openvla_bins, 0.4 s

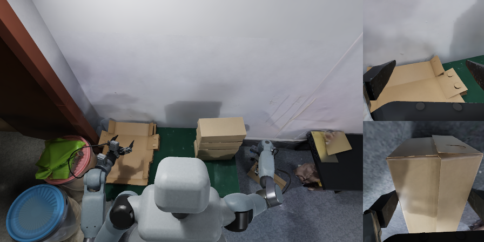R 578 368 1556, 16 68 72, 67 -61 43, 91. L -321 97 1221, 30 -61 73, 95 28 -16, 101. Camera 1606, 2 -53 -85

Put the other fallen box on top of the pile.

114 124 132 127 158 176 212 128 128 128 128 128 128 255
